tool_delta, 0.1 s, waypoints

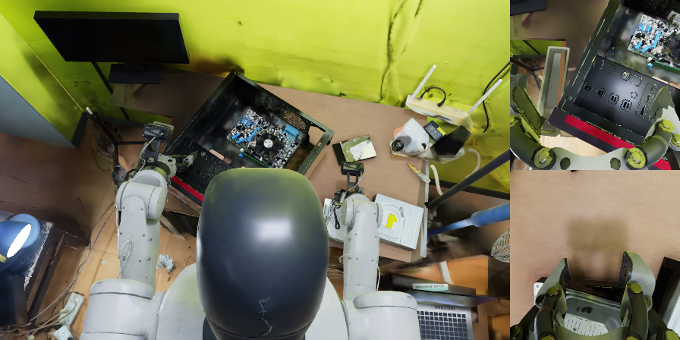R 299 1321 400, 6 85 52, 99 0 -10, 56. L -243 1084 462, 14 59 79, 98 2 -19, 121. Camera 1352, -1 94 34, 100 1 0

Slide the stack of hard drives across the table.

R456494481500498500499
